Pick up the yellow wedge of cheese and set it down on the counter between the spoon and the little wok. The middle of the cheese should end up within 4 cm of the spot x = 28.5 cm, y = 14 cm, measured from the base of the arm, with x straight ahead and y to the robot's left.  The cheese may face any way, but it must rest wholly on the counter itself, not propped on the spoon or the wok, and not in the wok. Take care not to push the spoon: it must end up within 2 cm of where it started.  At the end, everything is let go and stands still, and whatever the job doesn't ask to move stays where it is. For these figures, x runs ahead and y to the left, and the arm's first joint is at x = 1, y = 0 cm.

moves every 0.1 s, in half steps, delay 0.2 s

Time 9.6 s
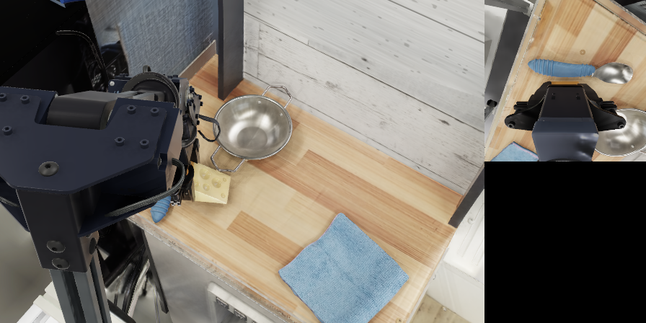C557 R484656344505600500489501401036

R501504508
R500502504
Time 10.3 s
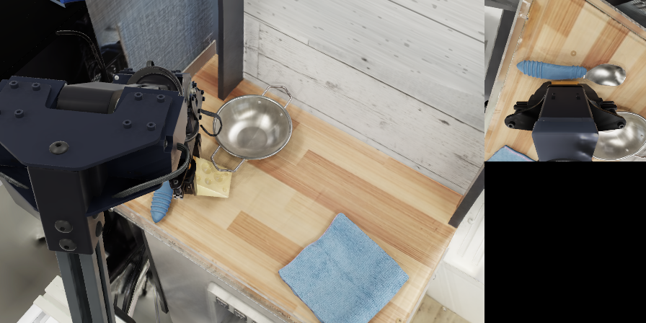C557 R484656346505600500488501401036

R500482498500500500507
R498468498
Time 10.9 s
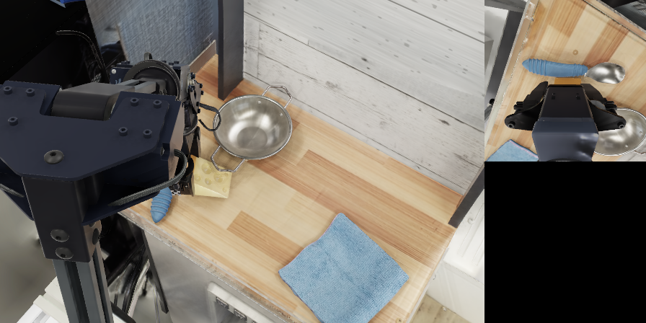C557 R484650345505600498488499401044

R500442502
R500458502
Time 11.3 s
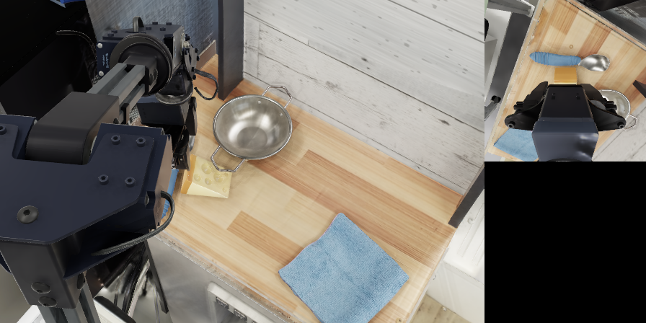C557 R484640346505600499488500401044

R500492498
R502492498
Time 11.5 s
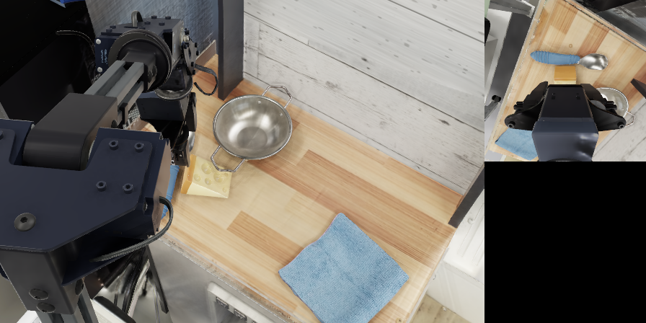C557 R484640346505600499488500401044

R500492498
R500492498
R502494500
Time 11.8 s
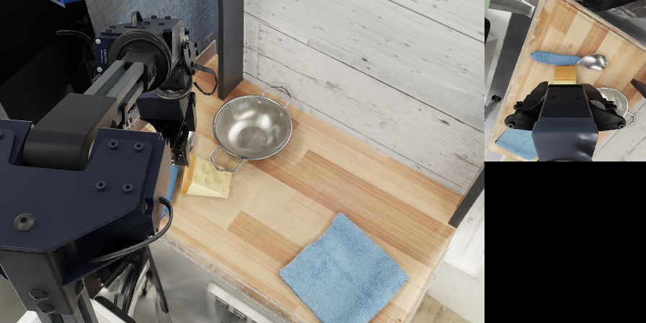C557 R484639346505600500488500401044

hold
hold
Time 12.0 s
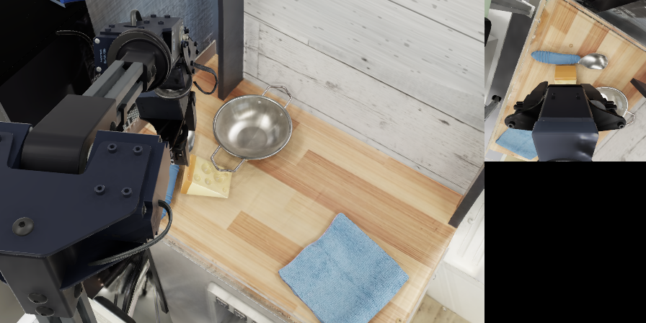C557 R484639346505600500488500401044

hold
hold
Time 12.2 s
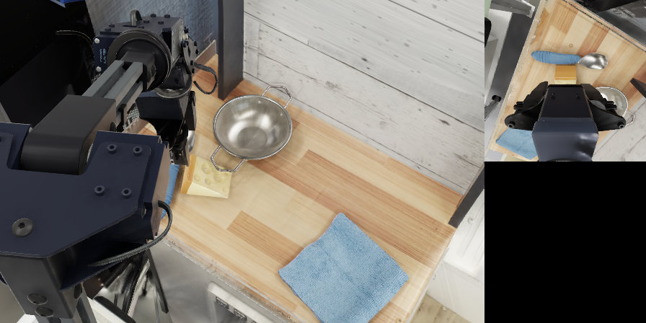C557 R484639346505600500488500401044

hold
hold
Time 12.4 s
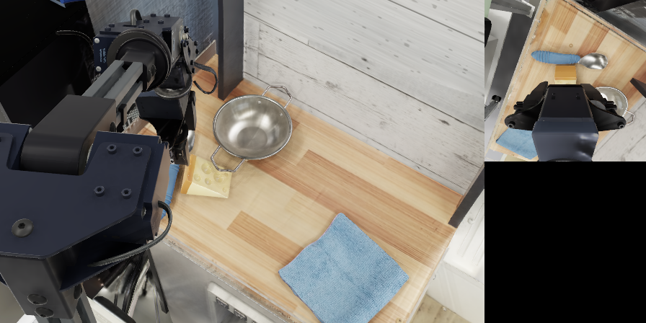C557 R484639346505600500488500401044

hold
hold
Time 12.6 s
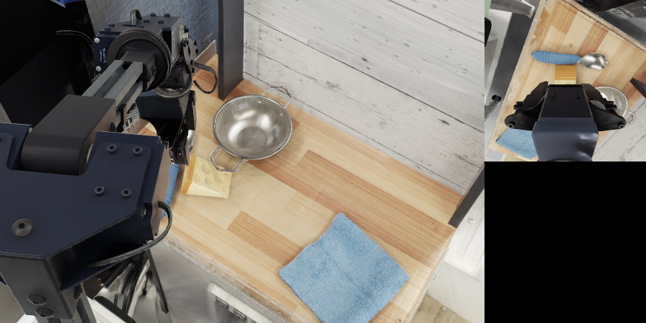C557 R484639346505600500488500401044

hold
hold
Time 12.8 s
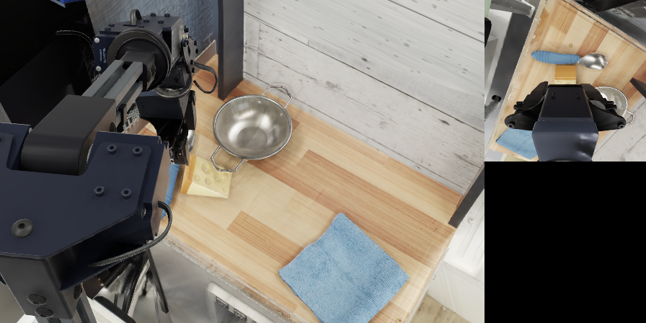C557 R484639346505600500488500401044

hold
hold
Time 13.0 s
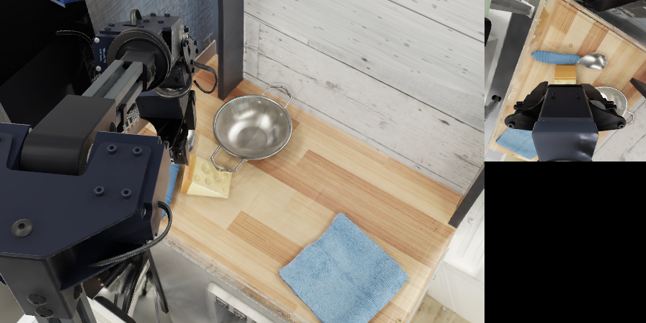C557 R484639346505600500488500401044

hold
hold
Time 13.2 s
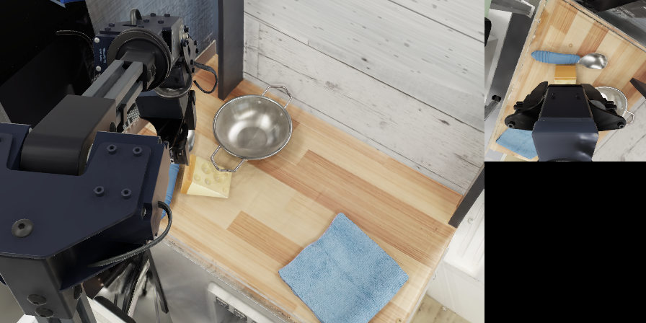C557 R484639346505600500488500401044

done
